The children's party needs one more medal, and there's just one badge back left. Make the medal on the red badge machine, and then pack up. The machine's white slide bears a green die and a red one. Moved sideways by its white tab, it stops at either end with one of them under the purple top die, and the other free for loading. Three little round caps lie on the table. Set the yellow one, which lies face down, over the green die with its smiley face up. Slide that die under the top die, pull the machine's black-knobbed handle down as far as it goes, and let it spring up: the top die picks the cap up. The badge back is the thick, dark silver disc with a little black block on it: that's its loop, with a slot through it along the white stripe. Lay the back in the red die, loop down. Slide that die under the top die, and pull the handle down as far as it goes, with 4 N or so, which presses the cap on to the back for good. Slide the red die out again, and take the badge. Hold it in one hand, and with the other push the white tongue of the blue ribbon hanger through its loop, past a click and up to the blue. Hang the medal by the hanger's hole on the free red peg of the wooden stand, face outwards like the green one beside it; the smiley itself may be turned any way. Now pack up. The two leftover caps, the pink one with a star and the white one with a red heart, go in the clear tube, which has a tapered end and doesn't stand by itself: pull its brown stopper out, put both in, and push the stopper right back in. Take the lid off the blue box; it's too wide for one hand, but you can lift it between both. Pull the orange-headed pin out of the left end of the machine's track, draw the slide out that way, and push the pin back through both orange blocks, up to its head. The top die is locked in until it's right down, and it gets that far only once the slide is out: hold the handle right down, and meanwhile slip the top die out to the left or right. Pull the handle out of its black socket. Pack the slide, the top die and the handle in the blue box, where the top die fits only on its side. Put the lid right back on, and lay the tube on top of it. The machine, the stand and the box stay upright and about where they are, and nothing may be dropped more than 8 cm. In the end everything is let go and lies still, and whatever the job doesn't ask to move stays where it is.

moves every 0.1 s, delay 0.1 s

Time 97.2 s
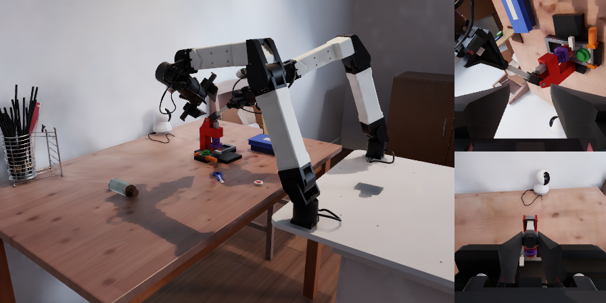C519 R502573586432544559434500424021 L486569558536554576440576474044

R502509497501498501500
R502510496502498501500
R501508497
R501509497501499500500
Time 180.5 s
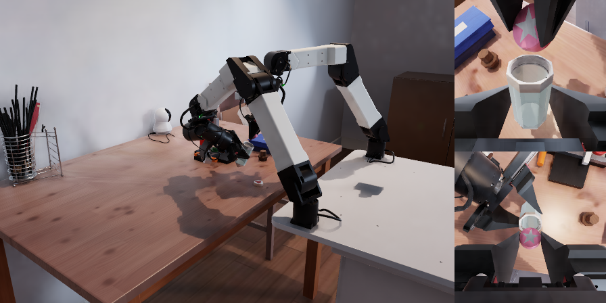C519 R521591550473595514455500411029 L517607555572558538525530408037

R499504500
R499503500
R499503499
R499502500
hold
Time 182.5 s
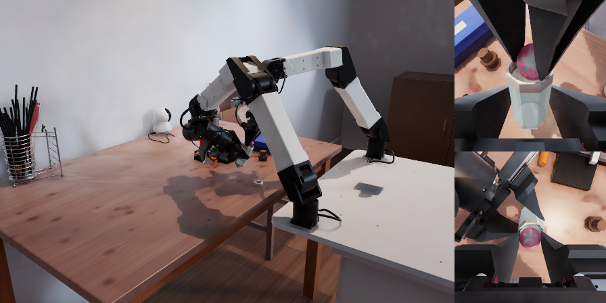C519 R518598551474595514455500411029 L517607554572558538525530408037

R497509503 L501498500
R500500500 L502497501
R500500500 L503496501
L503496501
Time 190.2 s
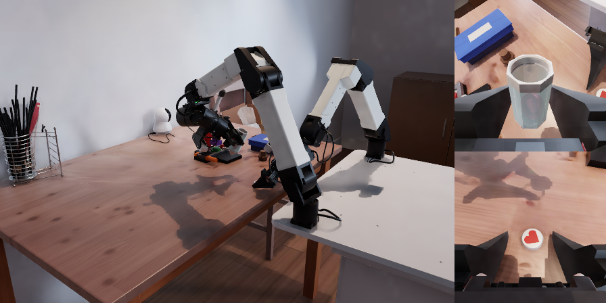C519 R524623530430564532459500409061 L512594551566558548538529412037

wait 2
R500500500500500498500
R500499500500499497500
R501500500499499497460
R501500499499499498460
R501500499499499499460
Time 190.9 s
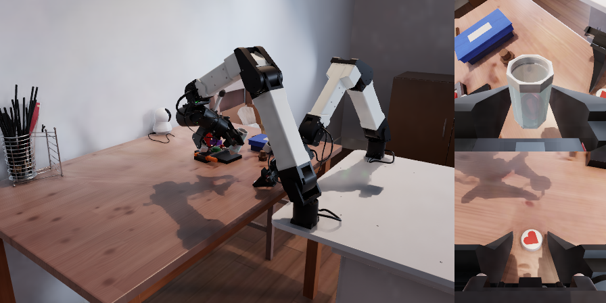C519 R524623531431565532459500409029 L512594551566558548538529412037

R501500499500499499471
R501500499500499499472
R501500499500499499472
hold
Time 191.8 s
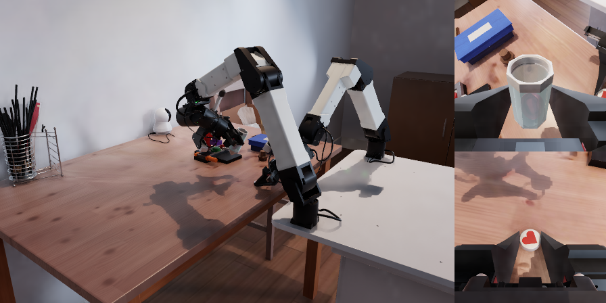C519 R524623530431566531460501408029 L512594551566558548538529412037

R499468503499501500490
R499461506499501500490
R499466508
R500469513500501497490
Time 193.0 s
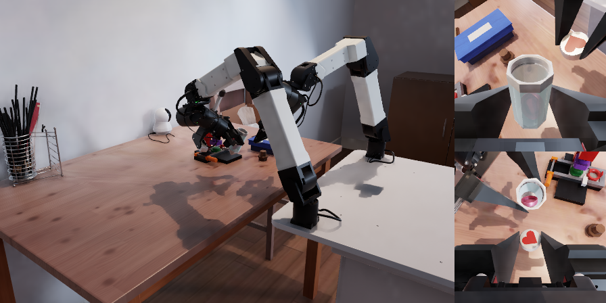C519 R524589545447581526458501409029 L512594551566558548538529412037

R504493513492502481490 L504509502500502500490
R505497507491502480490 L507517504500505500490
R502500502493502485490 L510526507500508500490
R500502502496502490490 L510528507500509501490
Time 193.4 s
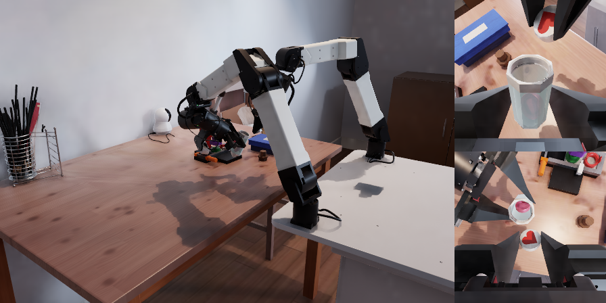C519 R523586548464592517456500410029 L514598552568557545535529411037

R498503501498502494490 L508525506500508502490
R498502502498502496490 L505521504500507502490
R498502502 L502514502500504502490
R496506502 L500507500
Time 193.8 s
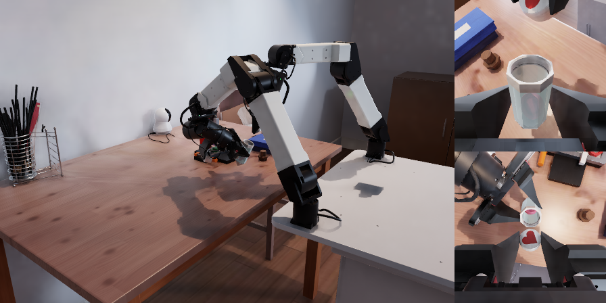C519 R523586549473595514455500411029 L517606554572557539526529408037

R494510502 L499503500
R493511503 L499503499
R493509503 L499503499
R493508502 L499503499
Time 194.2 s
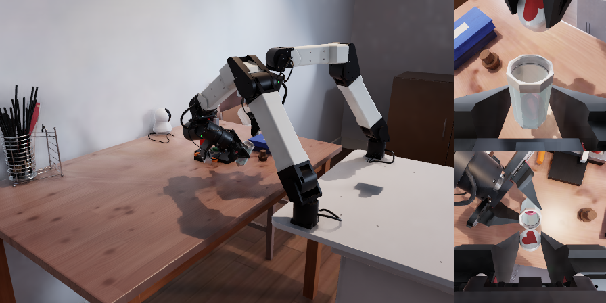C519 R522589549474595514454500411029 L517607555572558539526530408037

R493509502 L499503499
R494509502
R494507502
R495504501
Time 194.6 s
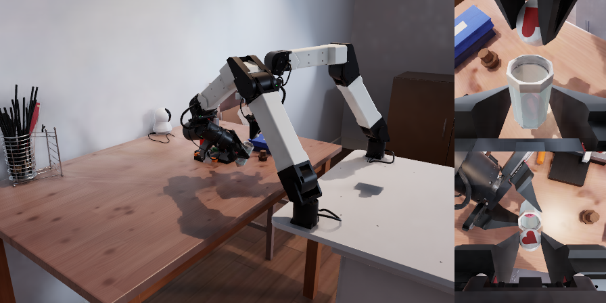C519 R522591550474595514454500411029 L517607554572558538525530408037

R496502501
R497502501
R497502501
R497501501
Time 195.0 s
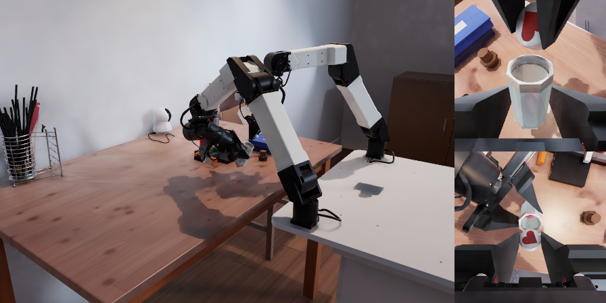C519 R521592550473595514454500411029 L517607554572558538525529408037

R498501501
hold
hold
hold
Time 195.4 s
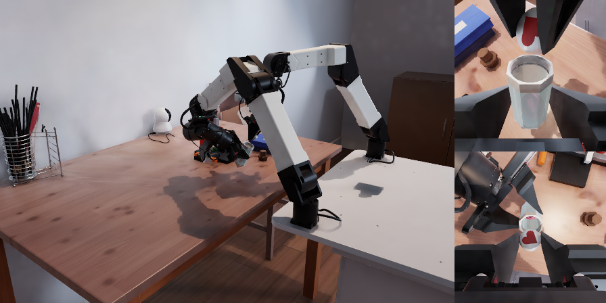C519 R521592550473595514454500411029 L517607554572558538525529408037

hold
hold
R499502500
R497504500
R496507501
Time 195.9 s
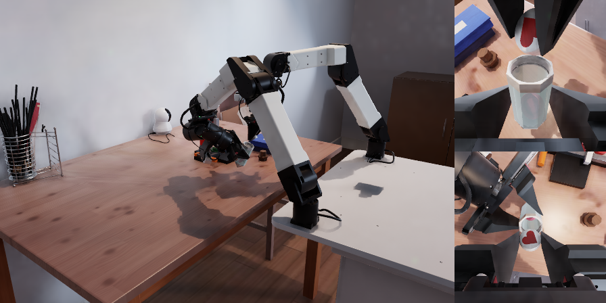C519 R520593550473595514454500411029 L517607554572558538525529408037

R497508502
R497507502
R497507501
R498507501
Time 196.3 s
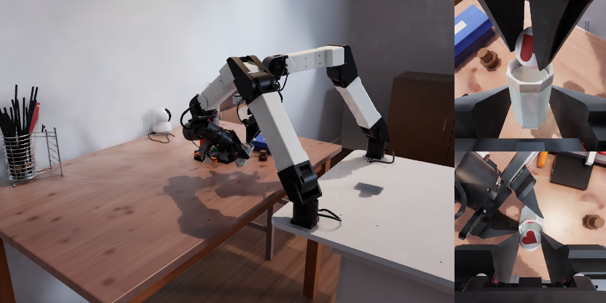C519 R519595551472595514454500411029 L517607554572558538525529408037

R498507501
R498507501
R498507501
R498507501
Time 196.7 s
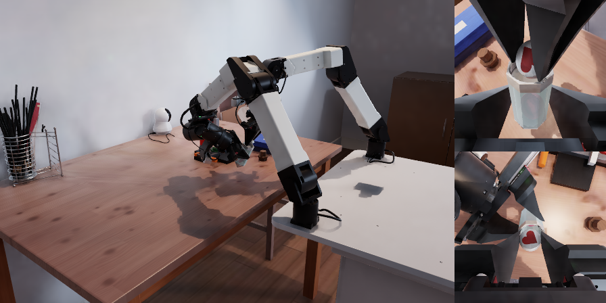C519 R518597551472595514454500411029 L517607554572559538525529408037

R498508501
R498509501 L501498501
R498507501 L502497501
R500500500 L503496501
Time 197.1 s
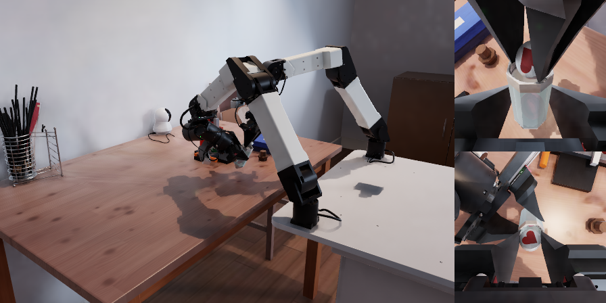C519 R517598551472595514454500411029 L516609554571560537524529407037

R500500500 L503495501
L503496501
R500503500 L502497501
R501503500 L501498501
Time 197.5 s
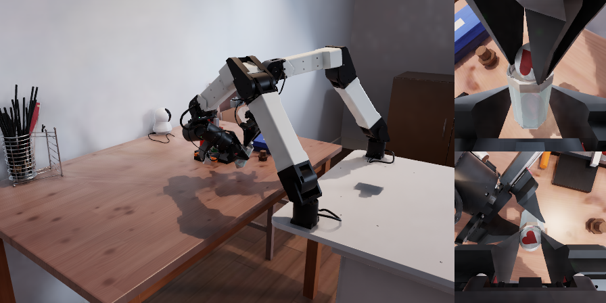C519 R517598551472595514454500411029 L517608554572559538525529408037

R500503501 L501498501
R499502501 L501498501
R498501502
R497500502
R498500502500500501514
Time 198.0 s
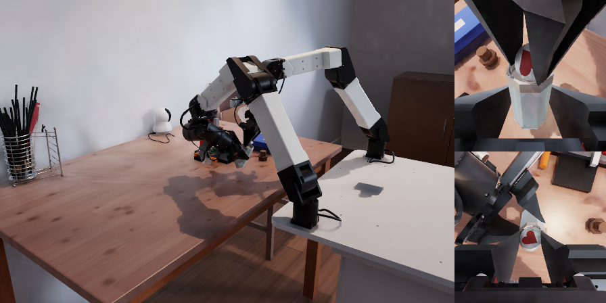C519 R517597551473595514454500411029 L517608554571559538525529408037

R498501502500500501510
R497501502500500501508
R498500504
R499500504
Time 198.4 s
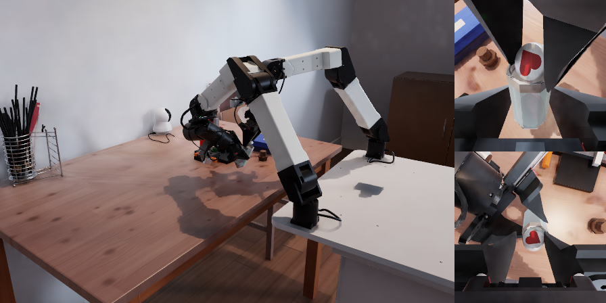C519 R517597550472595513454499411038 L517608554571559538525529408037

R499501503
R501495502
R504488501
R510476498
R514466496 L498502499
R512473496 L496507498499501503490
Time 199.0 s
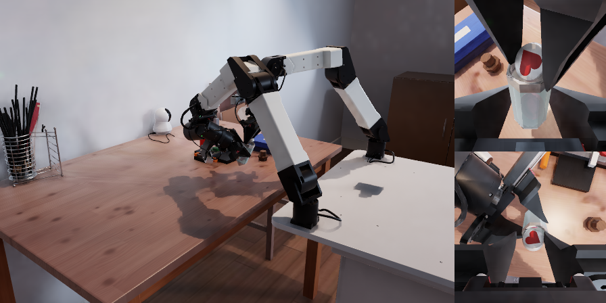C519 R518592551473595515454500411038 L518605555574555539527529408037

R509485495 L495508499499501504490
R505495496 L495507499499501504490
R504495496 L496506500
R503495496 L498504500
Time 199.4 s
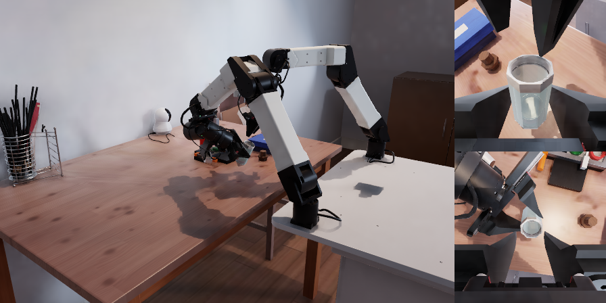C519 R520589550472595515454500411038 L517607555572558538525530408037

R503496496 L499502500
R502496497
R502497498
R501497499
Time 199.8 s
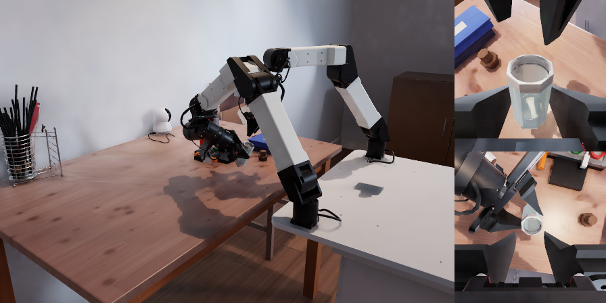C519 R520589550472595515454500411038 L517607555572558538525530408037

R501498499
hold
hold
hold
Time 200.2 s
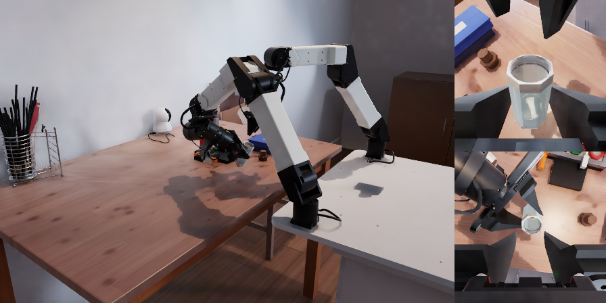C519 R520588550472595515454500411038 L517607555572558538525530408037

hold
R504503509499500497500
R507504519499500495500
R509505530498500493507
R512506535498499492507
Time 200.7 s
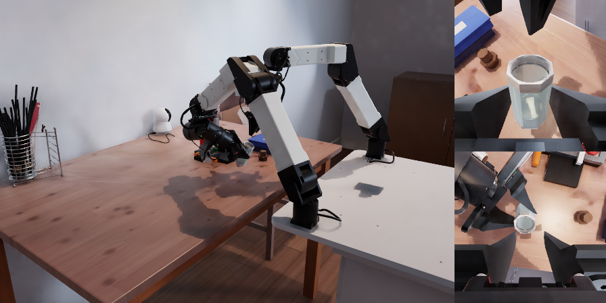C519 R523589555477596513453501412041 L517607555572558538525529408037

R512506533498498492500
R512507532497498492500
R512509533496498491500
R511509531496499492500
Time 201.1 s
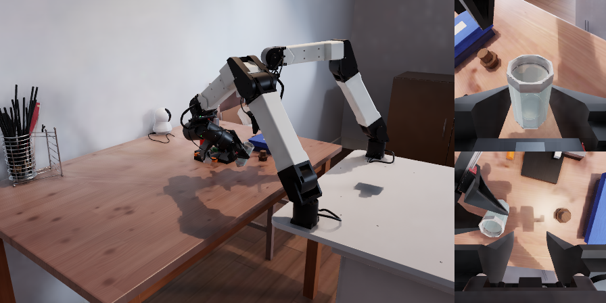C519 R527592568488599509453503412045 L517607555572558538525529408037

R511514529496499493500
R511520527496498494500
R508520525496499496500
R505521520496499497500
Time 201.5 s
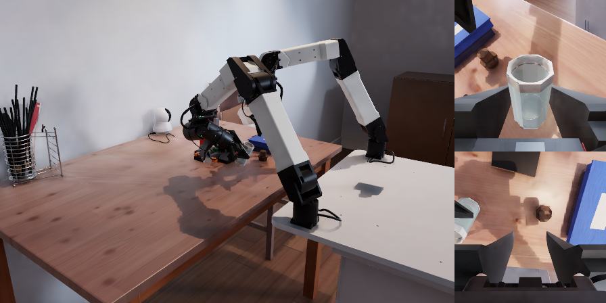C519 R532598578497600505453503412045 L517607555572558538525529408037

R503520515496499498500
R502518513497498499500
R500514510498499499500
R499512505
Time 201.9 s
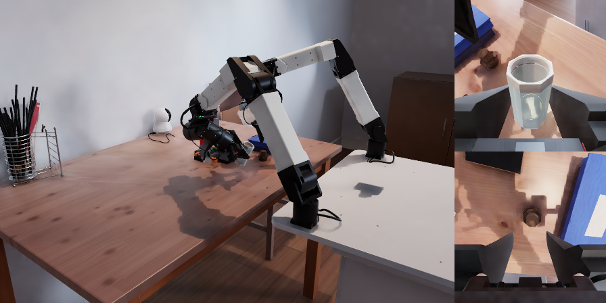C519 R534605584500600501453501412045 L517607555572558538525529408037

R499513502
R499513501
R498511501
R498510501
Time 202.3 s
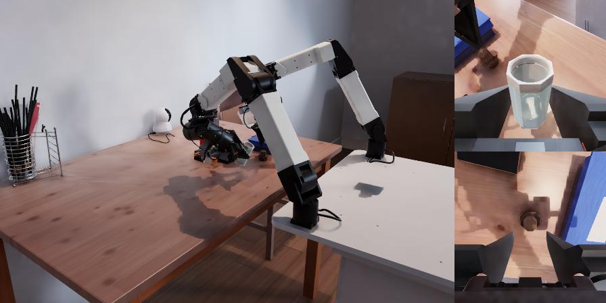C519 R534608585500600501453501412045 L517607555572558538525529408037

R499511502
R499511502
R499509501
R499506501
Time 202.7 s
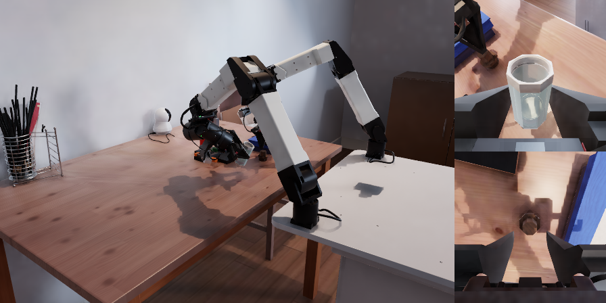C519 R534611585500600501453501412045 L517607555572558538525529408037

R499504501
R499503501
R499503501
R499503501
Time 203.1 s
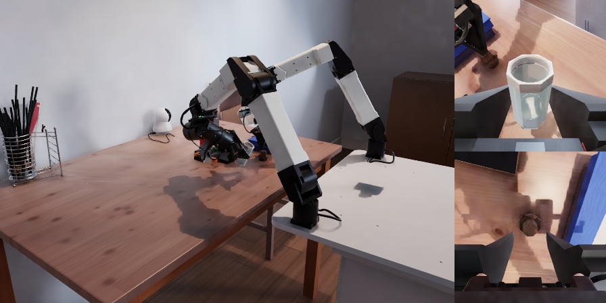C519 R534612585500600501453501412045 L517607555572558538525529408037

hold
hold
hold
hold
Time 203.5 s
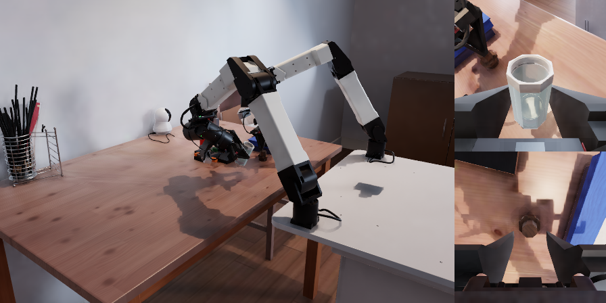C519 R534612585500600500453501412045 L517607555572558538525529408037

hold
R500504500
R499507500
R499509499
R500508499
R500508500
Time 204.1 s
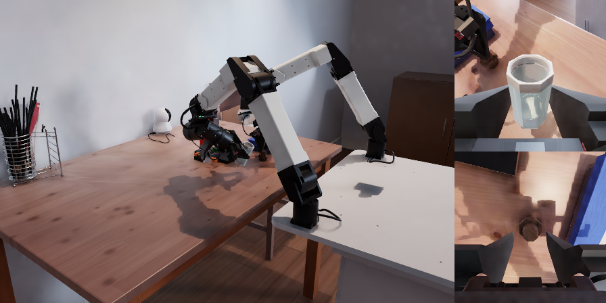C519 R534615585500600500453501412045 L517607555572558538525529408037

R500508500
R500507500
R501504500500500500460
R501502500500500500460
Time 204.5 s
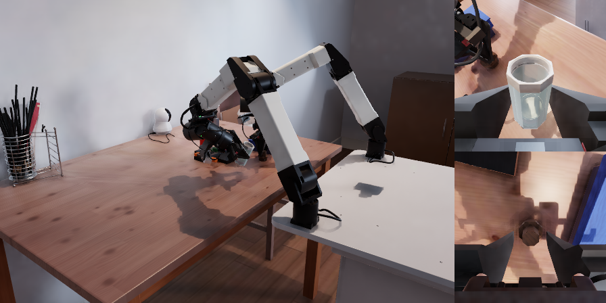C519 R533617585500600500453500412031 L517607555572558538525529408037

R501501500500500500469
R500500500500500500479
R500500500500500500479
R500500500500500500479
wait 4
R501490500
R501479500
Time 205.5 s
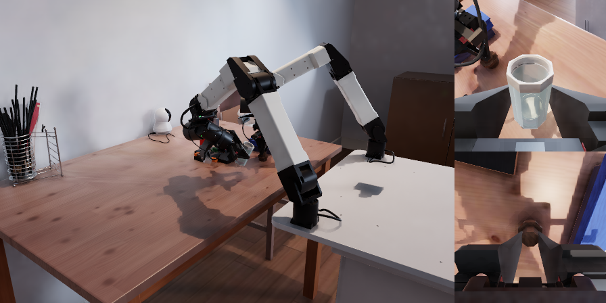C519 R533617585500600500453500412022 L517607555572558538525529408037

R501463492501499501490
R501452485503499503490
R501450476505500504490
R502452473507501505490
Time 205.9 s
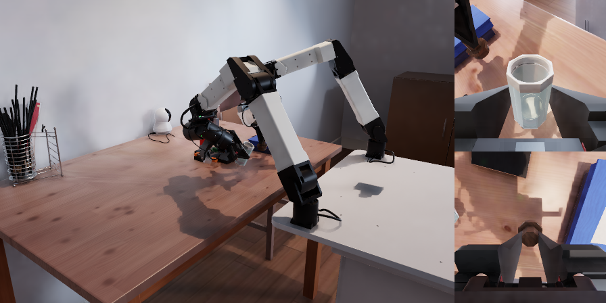C519 R532604581496600502455500411022 L517607555572558538525529408037

R502456470508501506490
R502458467508501508490
R500463463508502510490
R498468461507503512490
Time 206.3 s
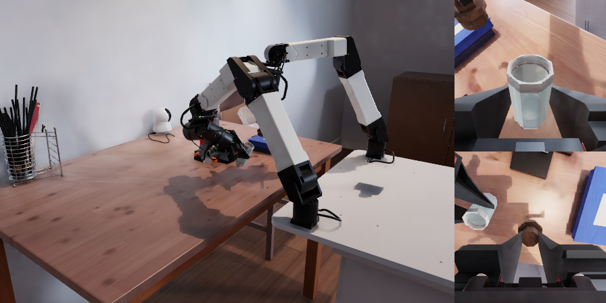C519 R531586566485598511456504410022 L517607555572558538525529408037

R494479463506503513490
R490490467505503513490
R487494474504503512490
R485503481503503510490
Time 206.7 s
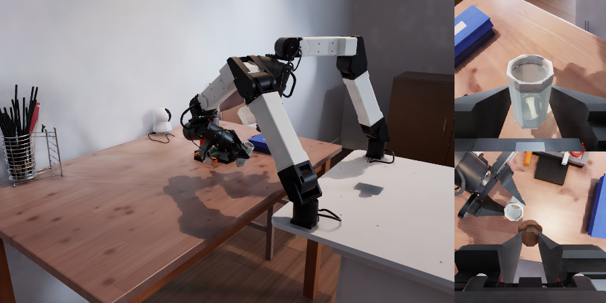C519 R529581553472595516455502411022 L517607555572558538525529408037

R485508489503502508490
R487510493502502506490
R491506495502502504490
R493505499501501503490
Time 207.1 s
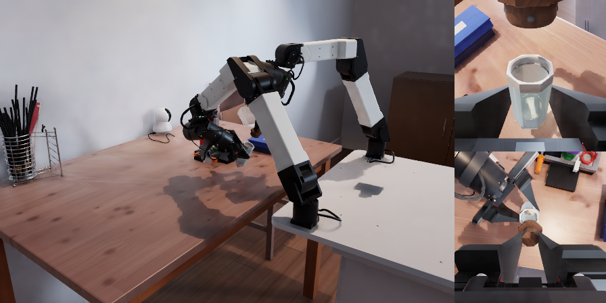C519 R524584549465592519454500411022 L517607555572558538525529408037

R495506502
R495506503
R495504503
R495503503
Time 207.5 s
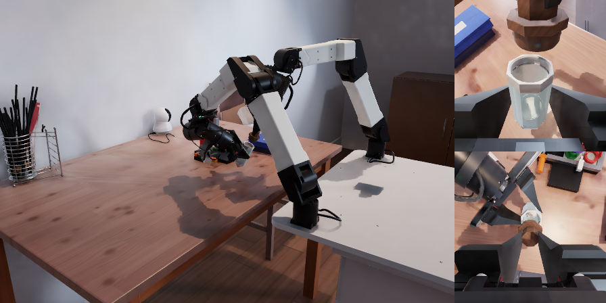C519 R523587548464591519454500411022 L517607555572558538525529408037

R495505503
R495505503
R497503502
R498501501
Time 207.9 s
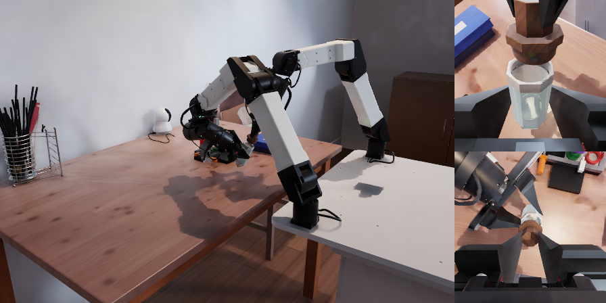C519 R522589549463591519454500411022 L517607555572558538525529408037

hold
hold
hold
hold
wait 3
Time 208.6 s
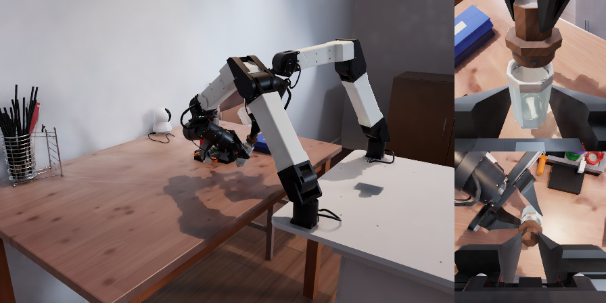C519 R522589549463591519454500411022 L517607555572558538525529408037

hold
hold
R499502500
R497505501
R497507502
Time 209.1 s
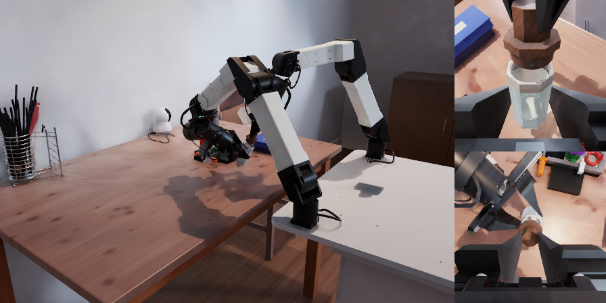C519 R521590549463591519454500411022 L517607555572558538525529408037

R497508503
R498507503
R498507502
R497507502
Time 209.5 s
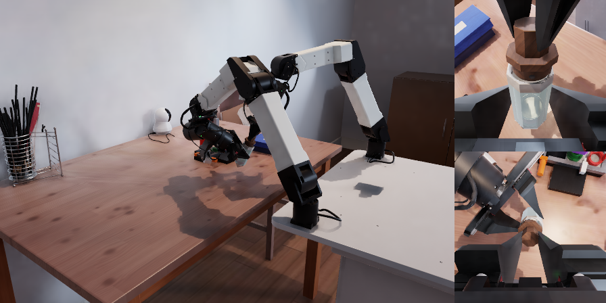C519 R520592550463591520454500411022 L517607554572558538525529408037

R497508502
R496509502
R497506501
R496507501 L501498501
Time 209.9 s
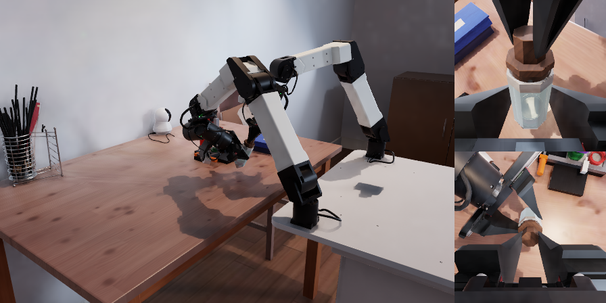C519 R520594550463591520454501411022 L517608554571559537524529408037

R496508502 L502498501
R497507502 L502498500
R496508502 L502498500
R496510502 L502498500
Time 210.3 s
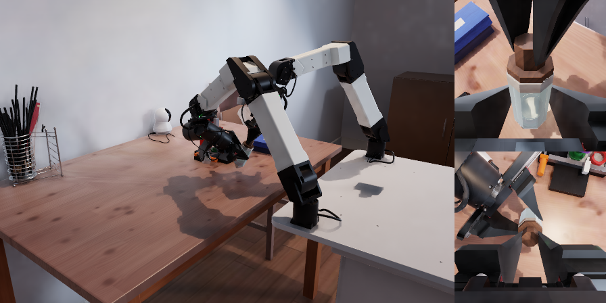C519 R519596551463591520454501411022 L516608554571560538524530408037

R495510502 L503497500
R495512503 L503496500
R494514503 L504496500
R494514503 L504496501501500497490
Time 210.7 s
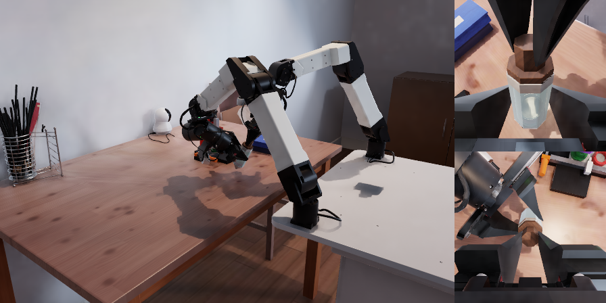C519 R518596550462590519455500411022 L516609554570561537524529407037

R500500500500500500490 L504495501501500497490
R500500500 L505493502501500496490
R499502502 L505493502501500496490
R498503502 L503495502501499497490
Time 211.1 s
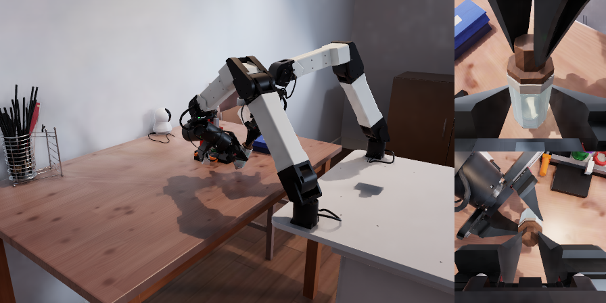C519 R518596550462590519455500411022 L516609554571560537524529407037

R498504502 L503496502501499497490
R498504502 L503496502
R500501502 L503496502
R502497503 L502497501
